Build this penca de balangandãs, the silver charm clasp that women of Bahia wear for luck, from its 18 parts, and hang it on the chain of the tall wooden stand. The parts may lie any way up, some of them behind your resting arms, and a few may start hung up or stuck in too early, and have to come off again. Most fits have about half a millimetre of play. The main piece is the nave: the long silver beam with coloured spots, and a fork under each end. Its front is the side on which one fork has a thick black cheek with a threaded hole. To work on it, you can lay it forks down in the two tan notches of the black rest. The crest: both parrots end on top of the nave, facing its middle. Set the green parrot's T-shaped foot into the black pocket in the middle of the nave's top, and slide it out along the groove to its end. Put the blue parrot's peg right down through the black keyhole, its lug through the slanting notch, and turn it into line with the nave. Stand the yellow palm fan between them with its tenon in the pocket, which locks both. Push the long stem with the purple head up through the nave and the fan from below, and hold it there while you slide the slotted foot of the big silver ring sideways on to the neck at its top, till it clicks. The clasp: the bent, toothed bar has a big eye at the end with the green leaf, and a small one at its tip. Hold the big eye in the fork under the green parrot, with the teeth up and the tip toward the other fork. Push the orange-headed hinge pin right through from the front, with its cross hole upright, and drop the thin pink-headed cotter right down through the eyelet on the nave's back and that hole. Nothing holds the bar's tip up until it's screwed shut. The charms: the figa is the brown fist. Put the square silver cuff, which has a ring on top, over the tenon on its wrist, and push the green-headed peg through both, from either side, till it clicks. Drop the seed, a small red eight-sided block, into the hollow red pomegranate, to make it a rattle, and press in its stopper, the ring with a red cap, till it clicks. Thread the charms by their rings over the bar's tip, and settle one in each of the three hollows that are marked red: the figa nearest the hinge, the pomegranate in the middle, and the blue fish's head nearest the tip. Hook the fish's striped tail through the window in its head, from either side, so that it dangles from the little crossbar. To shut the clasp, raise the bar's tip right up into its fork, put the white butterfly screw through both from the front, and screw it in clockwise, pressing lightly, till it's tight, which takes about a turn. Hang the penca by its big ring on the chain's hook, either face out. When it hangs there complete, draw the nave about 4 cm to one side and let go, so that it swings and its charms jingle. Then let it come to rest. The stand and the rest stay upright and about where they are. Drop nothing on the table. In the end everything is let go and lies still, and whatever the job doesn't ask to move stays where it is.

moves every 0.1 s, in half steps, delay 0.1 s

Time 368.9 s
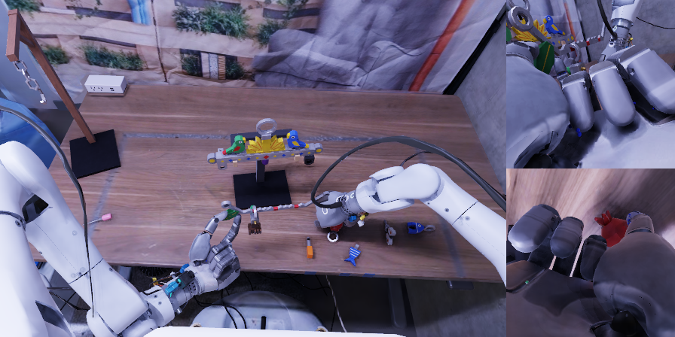C555 R560714356542583537590468469043e613625277 L487665335549433555576564510022e409599314

R498502496500500500495e504488502
R498500496500498500463
R496500498500498502466
R498500500500500500467
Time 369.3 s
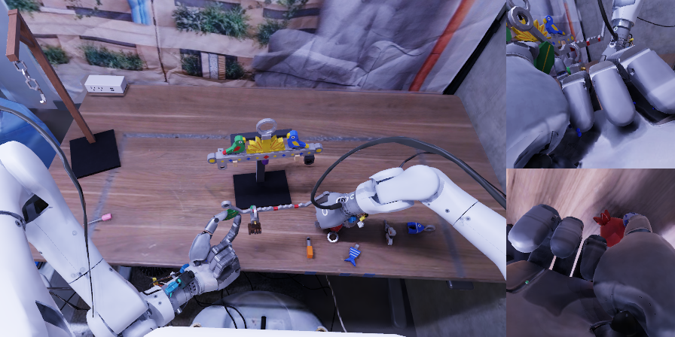C555 R560714355541583537590469470036e614624277 L487665335549433555576564510022e409599314

R500500500500500500467
R498500500500500500467
hold
hold
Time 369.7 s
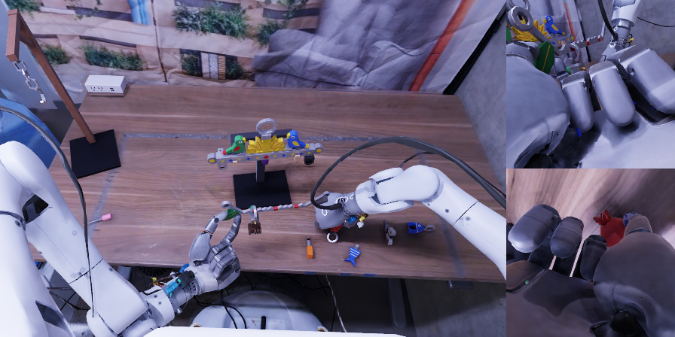C555 R560715355542583537590469470036e614624277 L487665335549433555576564510022e409599314

hold
hold
R500484500
R500468500
R502440498500502502490
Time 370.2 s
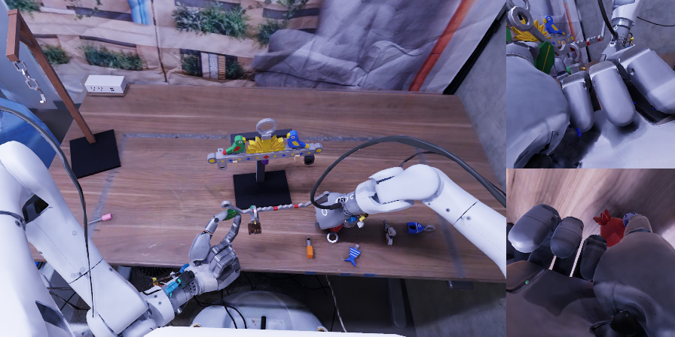C555 R560713355542583536590468470036e614623277 L487665335549433555576564510022e409599314

R502420496498504504490
R503430474495510512490
R502450454493516518490
R506476458493512512490
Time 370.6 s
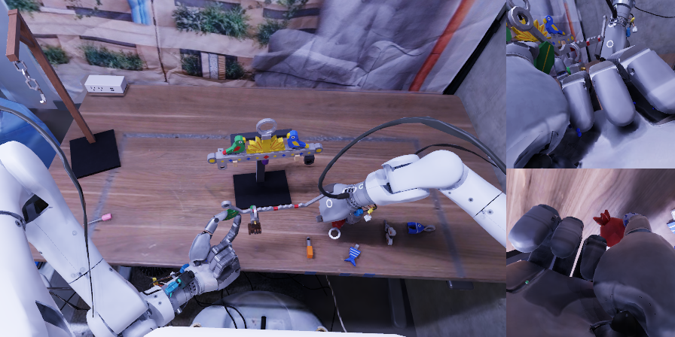C555 R559700351537588531590474466036e618618274 L487665335549433555576564510022e409599314

R504482452491512514490
R499474442487518523490
R506482454491514516490
R506482458491514516490
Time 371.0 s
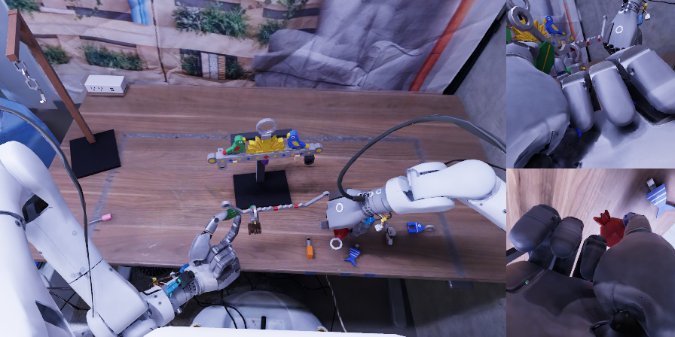C555 R559695340528594521589483458036e624611265 L487665335549433555576564510022e409599314

R498474448485518523490
R502470448483522525490
R504472454483524525490
R504472462483522525490
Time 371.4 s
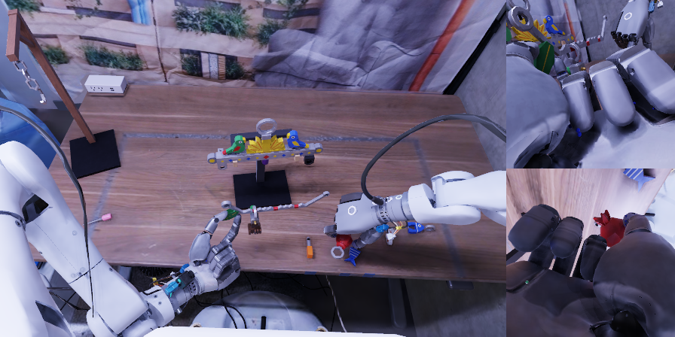C555 R557689331513599509585493448036e627603257 L487665335549433555576564510022e409599314

R504474466483522527490
R505474476483524527490
R503472478483524527490
R503472486483524527490e498526460
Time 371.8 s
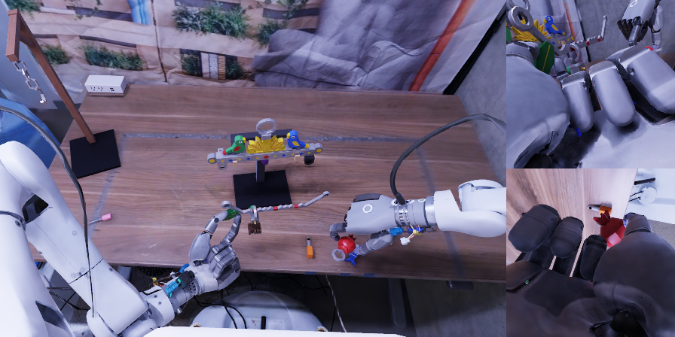C555 R557683325494600496576502435036e628602248 L487665335549433555576564510022e409599314

R504472490483524527490e496542460
R502472500483524527490
R502470504485524527490
R503472512485522527490e493540476
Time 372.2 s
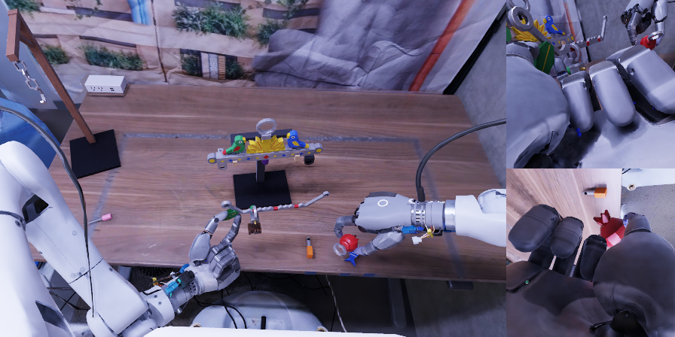C555 R556676324474596487564508423036e627607242 L487665335549433555576564510022e409599314

R501472516483524529490e491548478
R497468528485524529490
R500468534485524527490
R502474542483522527490e490540502
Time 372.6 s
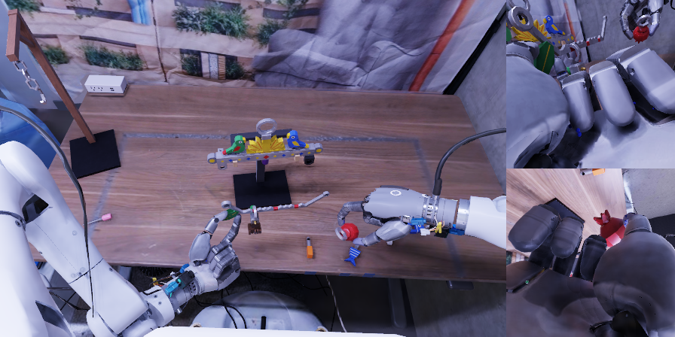C555 R555669328453586483549510413036e626614239 L487665335549433555576564510022e409599314

R500474548483522527490e486552505
R496472552487520527490
R498474544491516520490
R500484536491512514490
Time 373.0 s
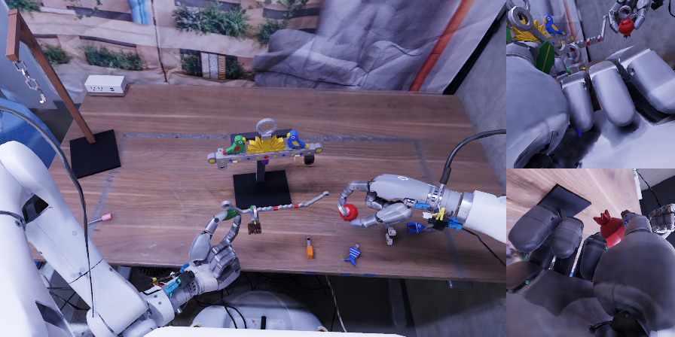C555 R554664336435574482534508406036e624620240 L487665335549433555576564510022e409599314

R499488526492510510490e488528503
R495496518496508508490e488532499
R489496515498506508490
R487498513498504506490
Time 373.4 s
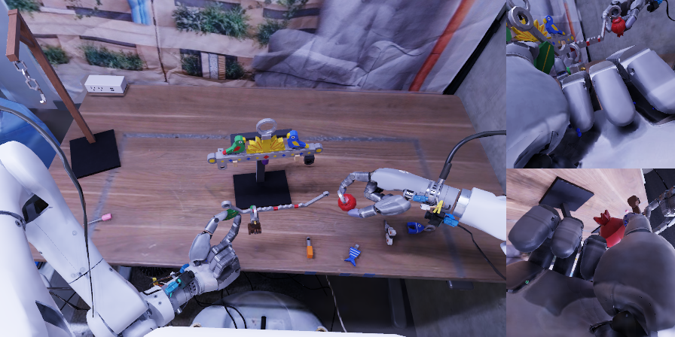C555 R554663341429569483528505404036e622625240 L487665335549433555576564510022e409599314

R486500511498504506490
R486500509498504506490
R486500509498502504490
R488500509498502504490
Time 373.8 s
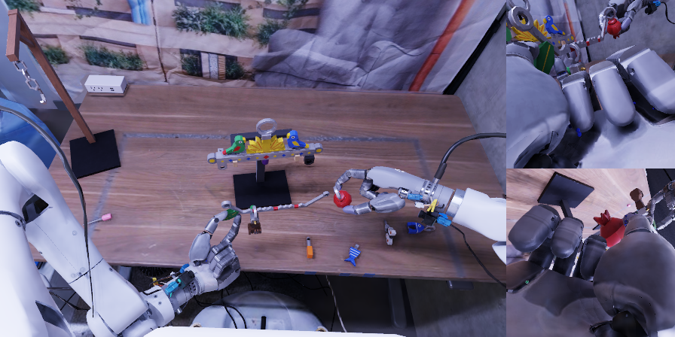C555 R551663343427566484525504403036e622626241 L487665335549433555576564510022e409599314

R492498504
R496498502
hold
hold
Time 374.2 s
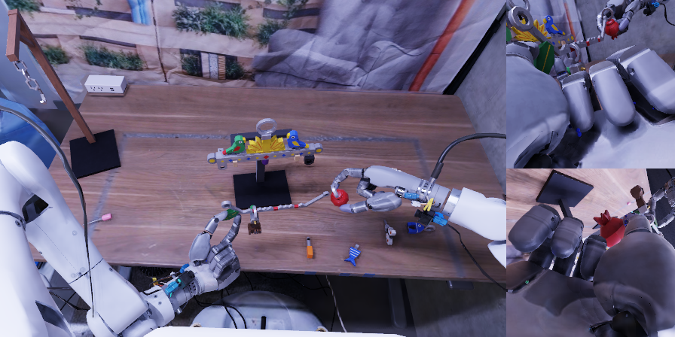C555 R550663344426565484524504403036e621627241 L487665335549433555576564510022e409599314

hold
R496500500
R492502500500498500490
R488504499
R488508499
R488508499
R488508499
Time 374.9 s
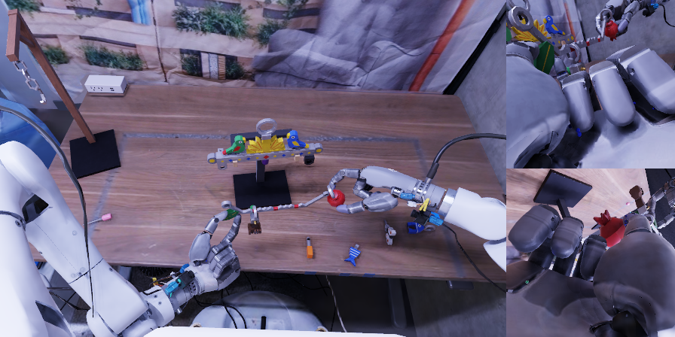C555 R548664344426565484525504403036e621628242 L487665335549433555576564510022e409599314

R488508499
R488508497
R488508497
R488510497500498502490
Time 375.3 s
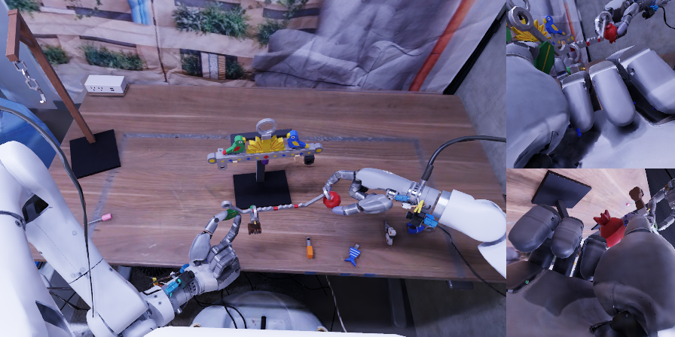C555 R546665344426565484525504403036e620629242 L487665335549433555576564510022e409599314

R488512497
R492512500498500502490
R496508500
R500506502
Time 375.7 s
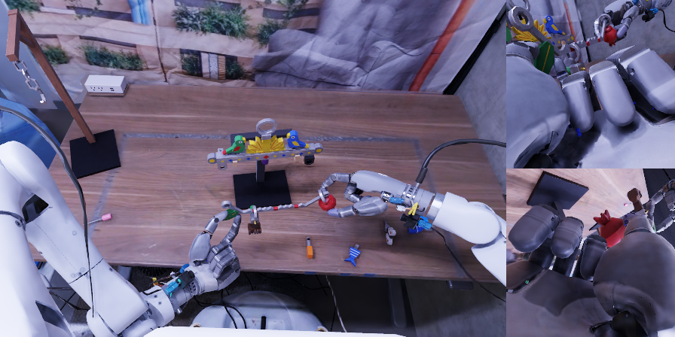C555 R544667343425564483526504403036e619631242 L487665335549433555576564510022e409599314

hold
hold
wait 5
R492508498500500502490
R484516497500500504490
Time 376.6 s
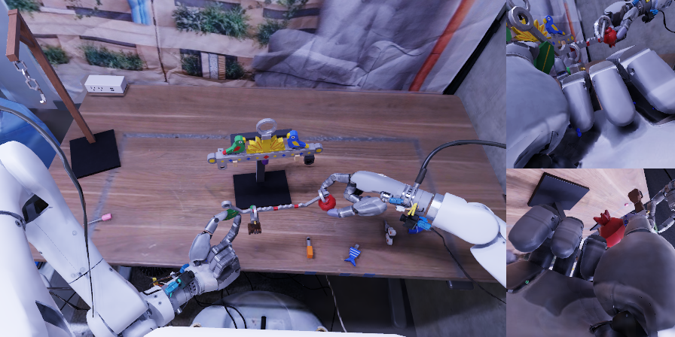C555 R544668343425564483525504403036e619632242 L487665335549433555576564510022e409599314

R480520497498498506490
R482520499498498506490
R480520499498500510490
R476520497497500516490
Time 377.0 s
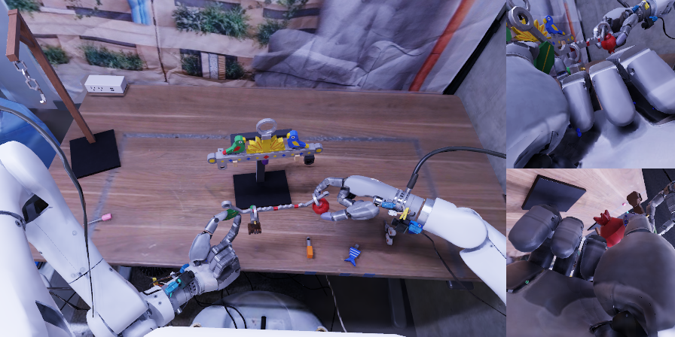C555 R540672343422560482526504404036e616636243 L487665335549433555576564510022e409599314

R474522495497500518490
R476522497497500518490
R476516499497500522490
R476510499495500528490
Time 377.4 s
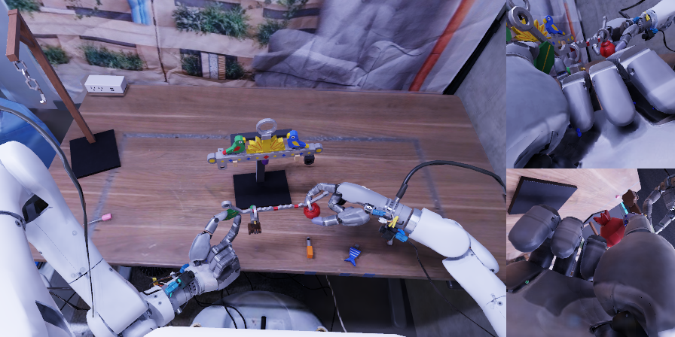C555 R535675342416550481525506403036e611643244 L487665335549433555576564510022e409599314

R476508499495500530490
R474508497495500530490
R470504497497500520490
R468504497498500510490
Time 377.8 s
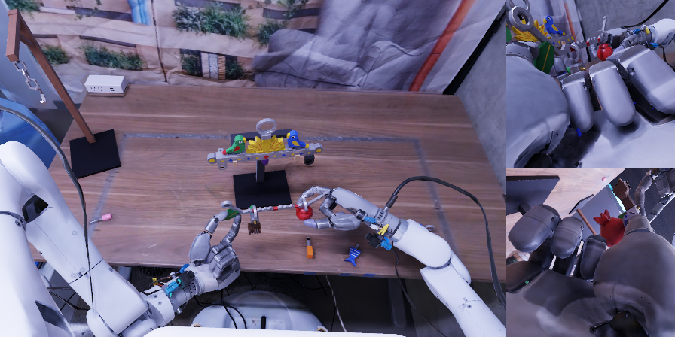C555 R530677341407532480524508403036e603650248 L487665335549433555576564510022e409599314

R468498497500500506490
R466498496498500506490
R464496494498500506490
R464498492498500506490
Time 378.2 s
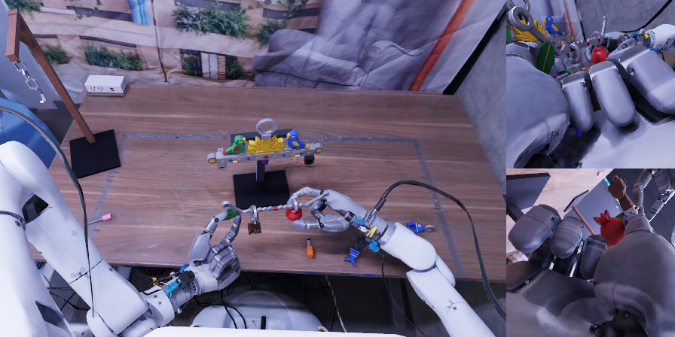C555 R524677341406528480523509403036e599653248 L487665335549433555576564510022e409599314

R464498492498500506490
R466500494498500506490
R478500495
R482500495500500504490
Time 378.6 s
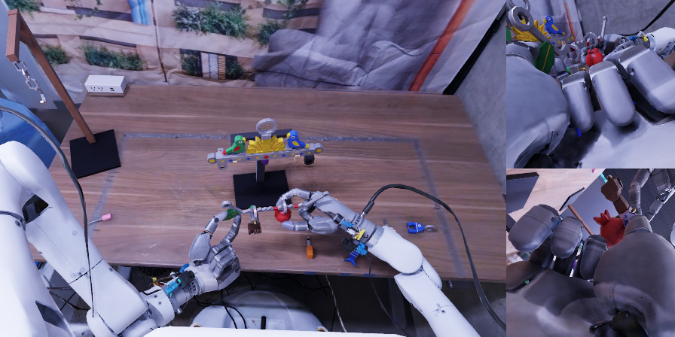C555 R518677340405524480523509403036e596655247 L487665335549433555576564510022e409599314

R482500495
R482500495500500504490
R486500497
R488506497
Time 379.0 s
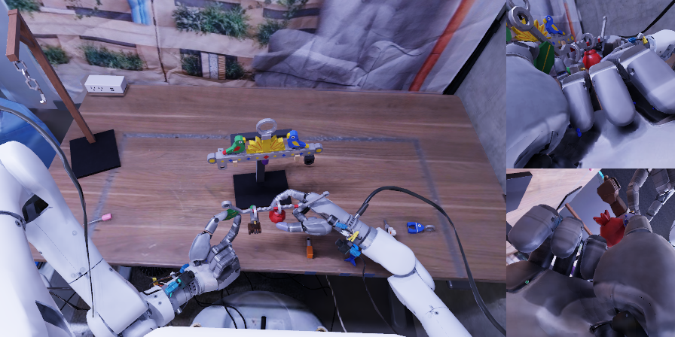C555 R514677339405522480523509403036e594656247 L487665335549433555576564510022e409599314

R492512498
R494514498
R498506500
hold
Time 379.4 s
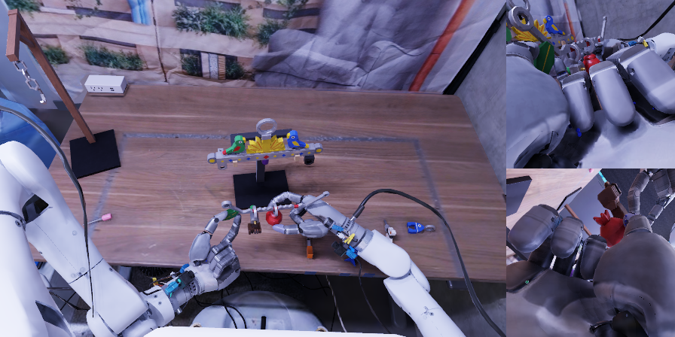C555 R513679339405522480523509403036e593657247 L487665335549433555576564510022e409599314

hold
hold
R500500502500500502514
R500500502500500502505
R500500500498500500505
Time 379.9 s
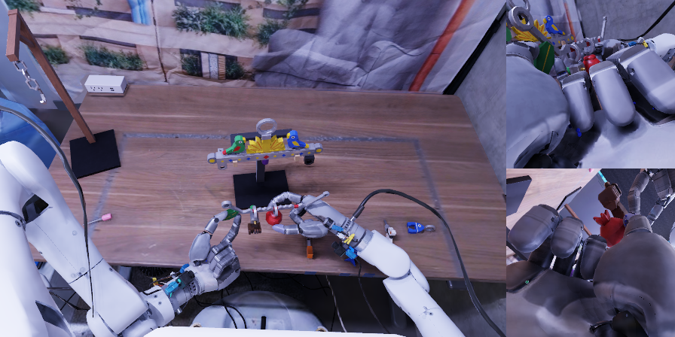C555 R513679339404521480523510403037e593657247 L487665335549433555576564510022e409599314

hold
hold
hold
R502502500500500500506
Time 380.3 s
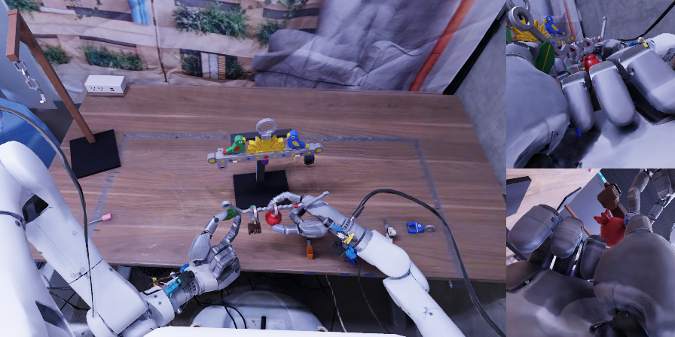C555 R513679339404521479523509403038e593657247 L487665335549433555576564510022e409599314

R502504500500500500506
R500504500500500500509
R500502502500500500506
R508490502
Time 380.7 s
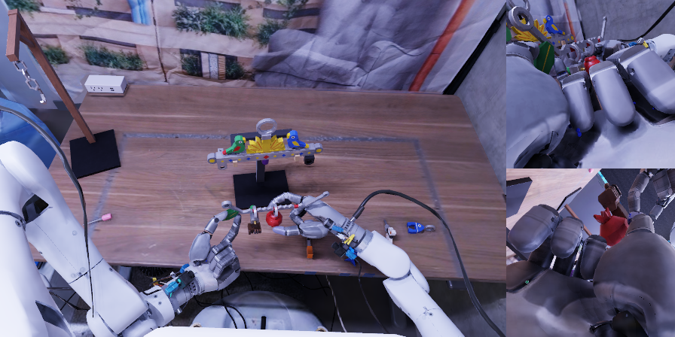C555 R513679339404521480523509403046e593657247 L487665335549433555576564510022e409599314

R518480503
R536462504
R546450506
R560474505502502492500
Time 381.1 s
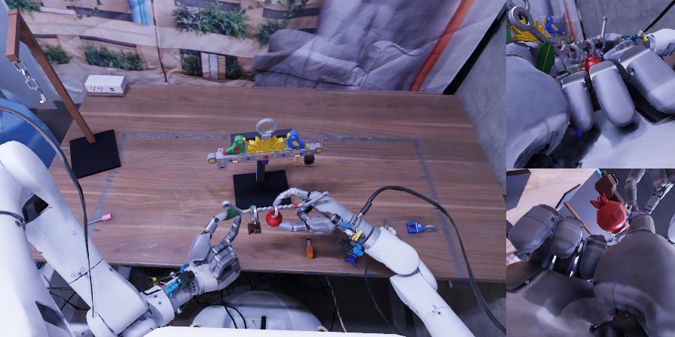C555 R518674340404520480523509403047e596655246 L487665335549433555576564510022e409599314

R568506503501504484500
R572522505499506480500
R552514504499504486500
R552514504499504486496
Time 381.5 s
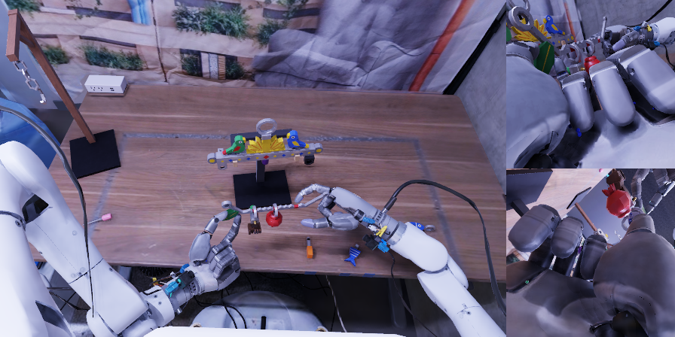C555 R530673341406529482521507402047e604649244 L487665335549433555576564510022e409599314

R562520503499504484500
R574522507499506480500
R552516506499506486500
R554516504499506486500
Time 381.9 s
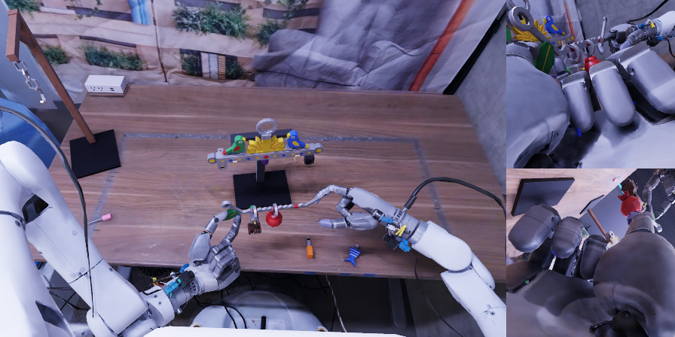C555 R541676342409538485519505402045e608645243 L487665335549433555576564510022e409599314

R564522503499506484500
R576522507501506480500
R552516504499504486500
R552516504499504486494
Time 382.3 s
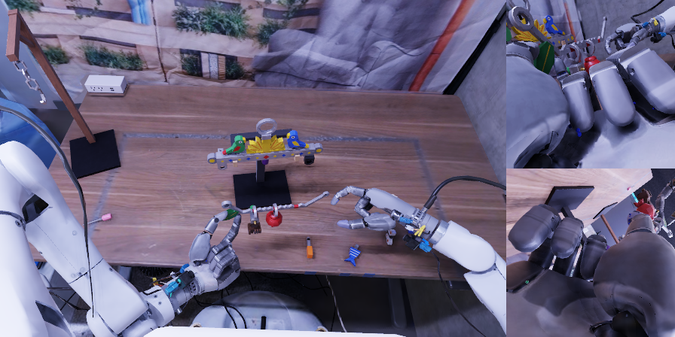C555 R554680343413548489515504401045e612641242 L487665335549433555576564510022e409599314

R562522503499506484494
R576522507499508480500e524468503
R554516506499504486500e518474505
R554516504499504486500
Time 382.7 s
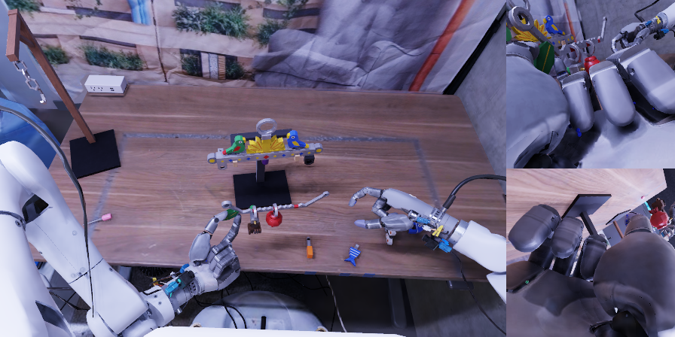C555 R564682344418556492512503401038e615637242 L487665335549433555576564510022e409599314

R560522503499504484500
R574520507499506480500
R554514508499504486500
R554512508501506486495
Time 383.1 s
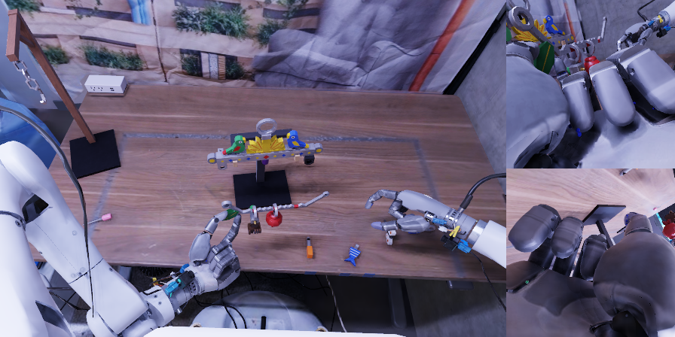C555 R576686345424564493509501400038e618633243 L487665335549433555576564510022e409599314

R562518507501506484495
R574518507499506482500
R554512508499504486500
R554510508501506486500
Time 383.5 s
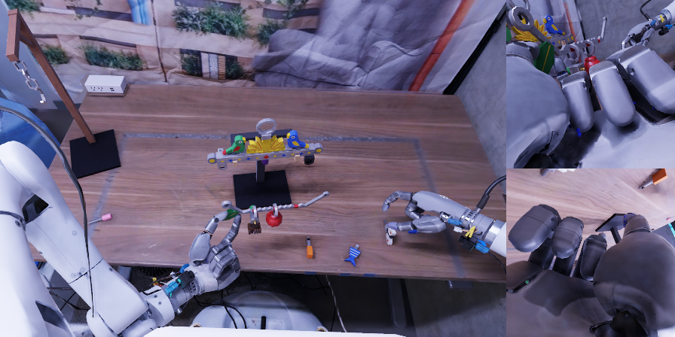C555 R589690346431573496505500400033e619631245 L487665335549433555576564510022e409599314

R564514507501506484500
R576518509501506482500
R554510510501506486500
R552510510499506486494
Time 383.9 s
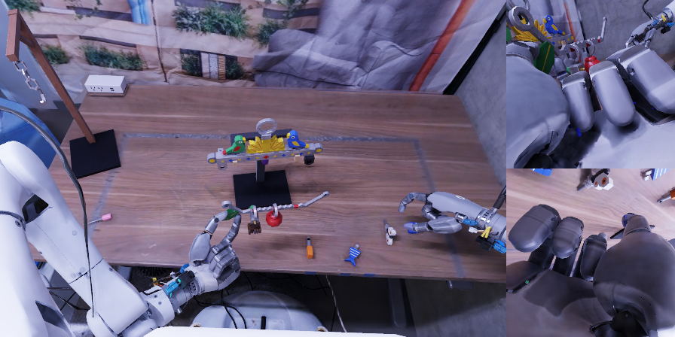C555 R601693347439579499502500400033e620630247 L487665335549433555576564510022e409599314

R562516505499506484494
R574518509499506482500
R552510508501504488500
R553508512501506488500
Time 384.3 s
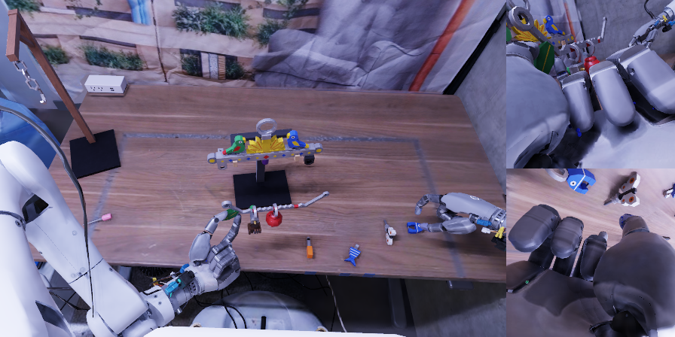C555 R612696348448585501498500400027e620628250 L487665335549433555576564510022e409599314

R558514509499506484500
R562514509499506484500
R552508508501504488500
R530504507502504494500
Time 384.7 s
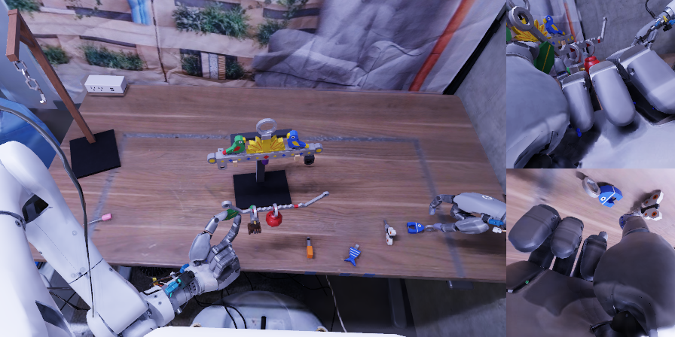C555 R623699349457590502495500400027e620627254 L487665335549433555576564510022e409599314

R518510507502502496500
R514520503500502494500
R514518505500502494500e499496514
R512516503
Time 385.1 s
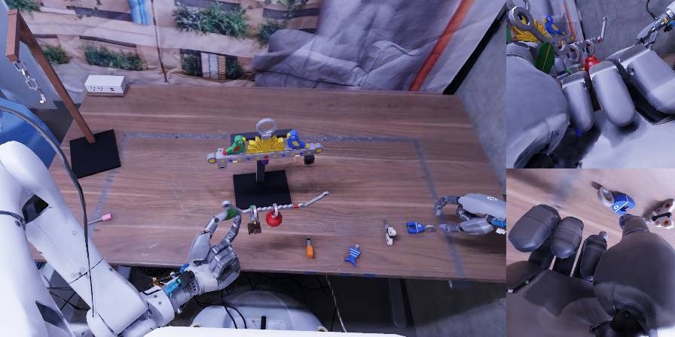C555 R627702350460592504493501400027e619627258 L487665335549433555576564510022e409599314

R512516501498500496500
R510510506500502496500e500496508
R510508506e502496502
R510516498498502496500
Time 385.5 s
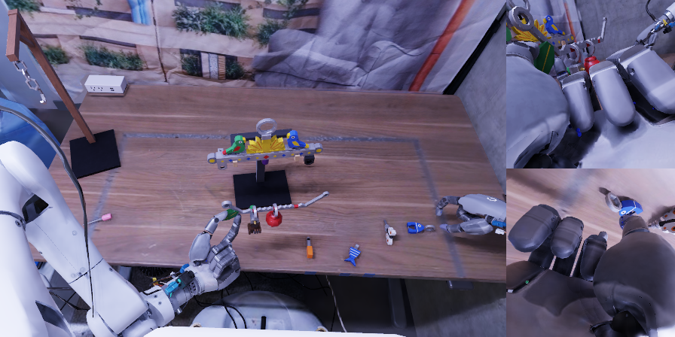C555 R629704350463593504493502400027e619626261 L487665335549433555576564510022e409599314

R510514500e500500504
R504506498
hold
hold
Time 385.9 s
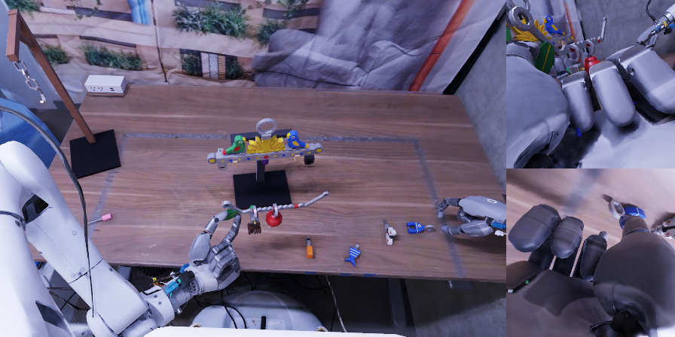C555 R631706350464593504492501400027e619626262 L487665335549433555576564510022e409599314

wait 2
R494516502
R488528503
R486532503
R492522502
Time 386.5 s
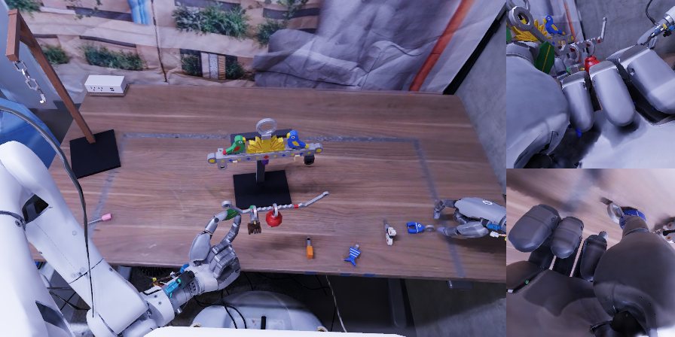C555 R629709350464593504492501400027e618626263 L487665335549433555576564510022e409599314

R494516502
R494512504
R492514502
R492514502
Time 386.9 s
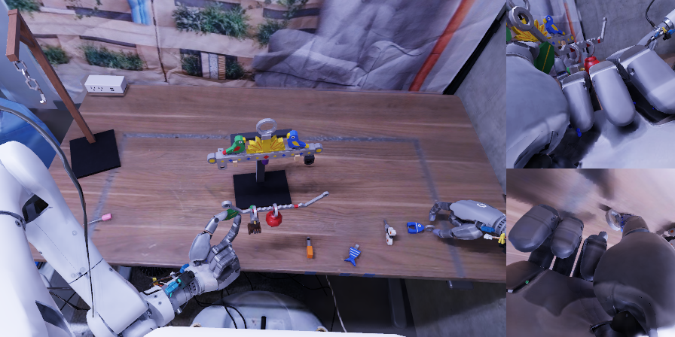C555 R628712351464593504492501400027e617627266 L487665335549433555576564510022e409599314

R494510500500500500487
R494504500500500500487
R494502500500500500492
R496502500
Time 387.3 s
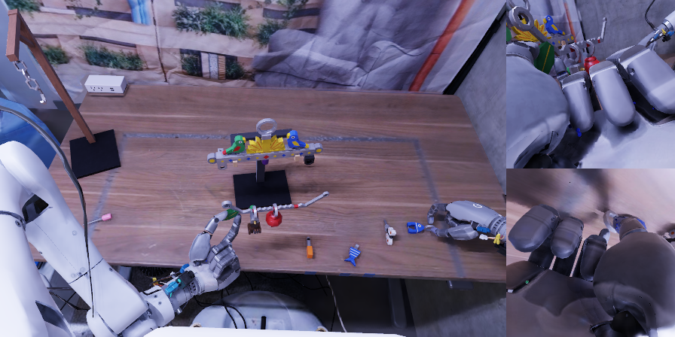C555 R627714351464593504492501400011e616628266 L487665335549433555576564510022e409599314

R498502500
R498500502
R498500500502500500493
R498500500500500500493
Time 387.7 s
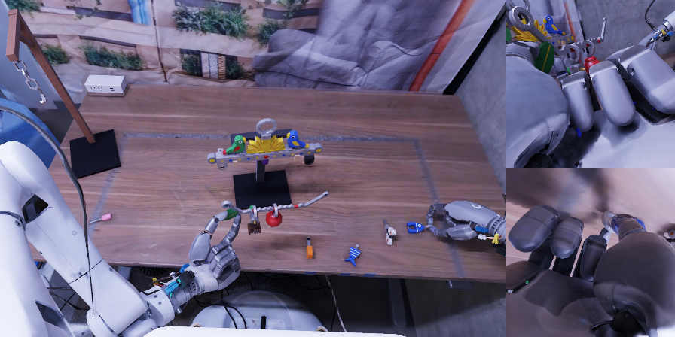C555 R626714351464593504492501400006e616629264 L487665335549433555576564510022e409599314

hold
hold
hold
hold
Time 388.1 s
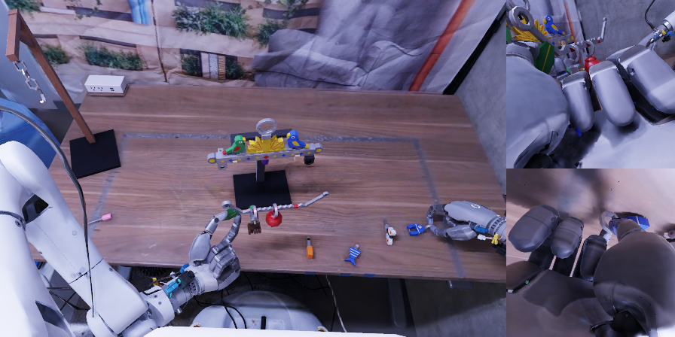C555 R626714351464593503492501400003e617629263 L487665335549433555576564510022e409599314

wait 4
R500484498
R500468500
R496442498502496498500
R490424496502494498500
R464416504508482492500
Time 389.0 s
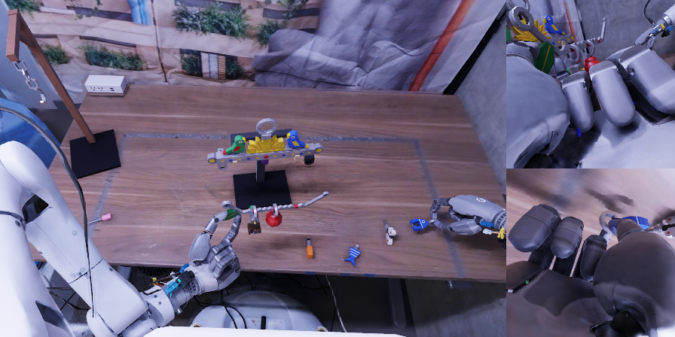C555 R626705352464593504492502400003e620626256 L487665335549433555576564510022e409599314

R442424509511472485500
R427424515515468483500
R431422515515468483500
R430426511515466483500e506484492
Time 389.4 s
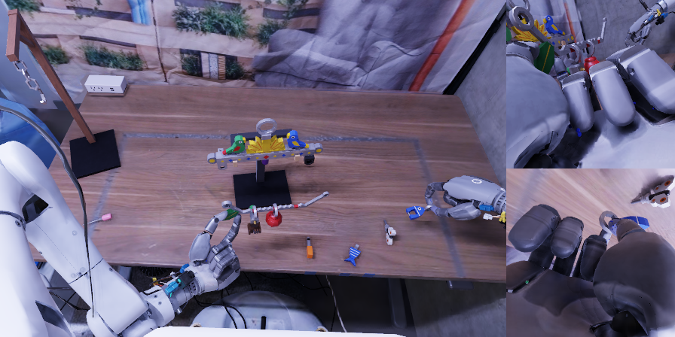C555 R615689355472596507510510401003e624618249 L487665335549433555576564510022e409599314

R434428511517466481500e502496496
R435428513519470483500
R436428511519470483500
R440438505519468481500
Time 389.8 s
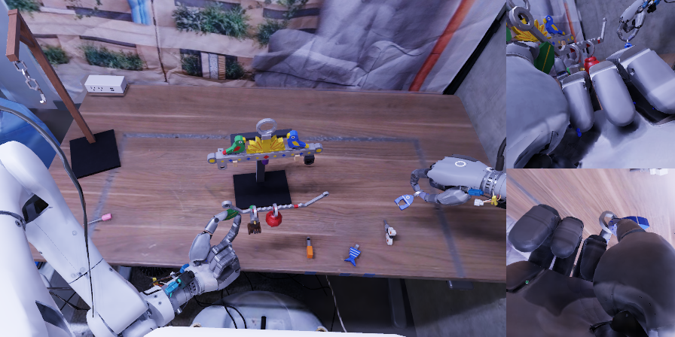C555 R603676357483598512534518408003e625615248 L487665335549433555576564510022e409599314

R442442503519468481500e496508506
R442442503519470481500e496514508
R442442505521470483500
R446446502521470483500
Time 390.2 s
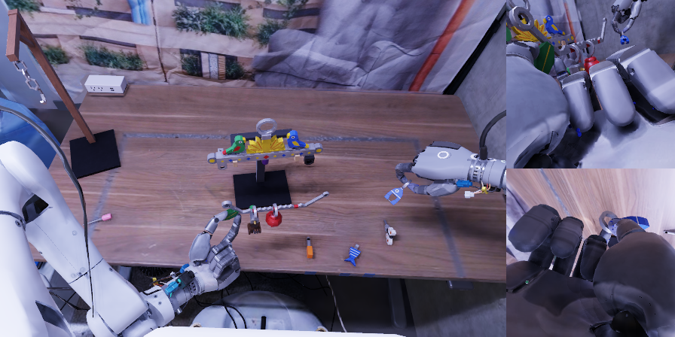C555 R591666357493597521555522420003e625615249 L487665335549433555576564510022e409599314

R448452498521472481500
R448456496521472481500
R448460494521470481500
R452464492521470479500
